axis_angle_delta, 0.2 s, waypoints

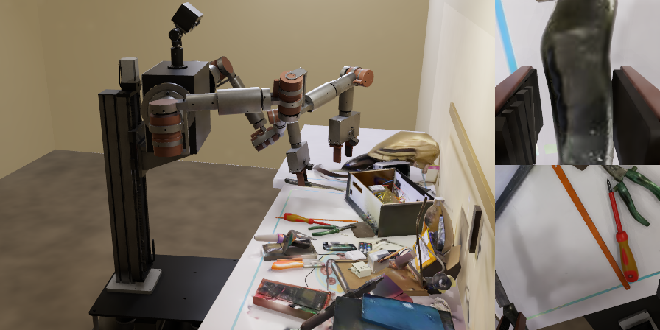R 667 -92 251, 1 0 -100, -52 -85 0, 72. L 532 146 57, 20 -6 -98, -29 -96 -1, 28. Base. Camera 532 -1906 869, -10 93 -34, 99 11 0

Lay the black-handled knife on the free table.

left position: -0.2 0.2 -0.1; rotation: 0.87 0.39 0.30 0.3; gripper: 0.0
base: 0.0 0.0 0.1
